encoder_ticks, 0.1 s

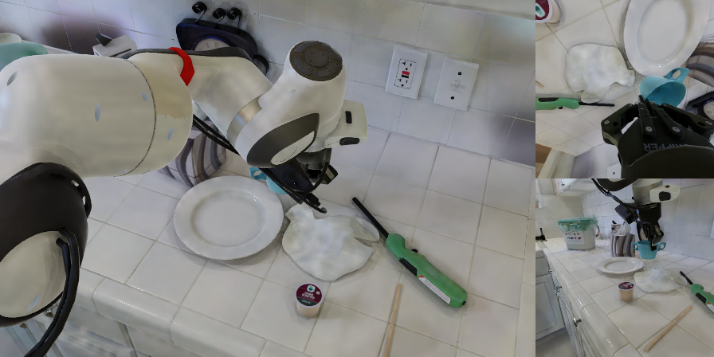R joints -6 28 -4 -96 21 139 -9, 739 -79 105, 30 17 -94, 22 94 24, 5. Camera 103 -372 801, 61 35 -71, 50 -87 0
1985,2366,2004,958,2292,3631,1950,5

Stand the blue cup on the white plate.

2028,2270,1989,800,2282,3723,2020,0
